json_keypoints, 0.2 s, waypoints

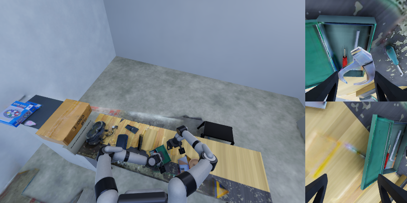R 405 -206 93, -14 30 -94, -39 86 34, 70. L 332 -68 71, 31 13 -94, -39 92 0, 49. Camera -70 -44 1184, 68 -2 -73, -4 -100 -2
{"right": {"points": [422.3, -242.8, 206.2, 422.3, -244.8, 78.0, 387.7, -167.7, 108.3]}, "left": {"points": [294.2, -84.0, 183.7, 318.2, -36.3, 70.8, 345.2, -100.0, 70.9]}}

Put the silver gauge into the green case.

{"right": {"points": [421.6, -242.3, 206.5, 422.6, -245.4, 78.2, 387.5, -167.2, 108.3]}, "left": {"points": [282.3, -94.0, 167.3, 319.3, -45.0, 59.4, 343.4, -103.6, 59.7]}}
